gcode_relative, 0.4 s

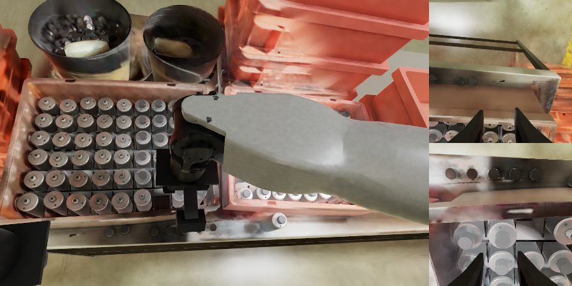R 525 88 123, -7 0 -100, 6 100 0, 33. L 418 312 186, -5 -1 -100, 1 100 -1, 29. Camera 392 141 602, 40 -24 -88, -14 -97 20

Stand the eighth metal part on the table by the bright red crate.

T1 G91 G1 X0.8 Y0.6 Z-4.1 A0.1 B0.0 C0.1 S33.6
T2 G91 G1 X0.0 Y0.0 Z0.0 A0.0 B0.0 C0.0 S29.5
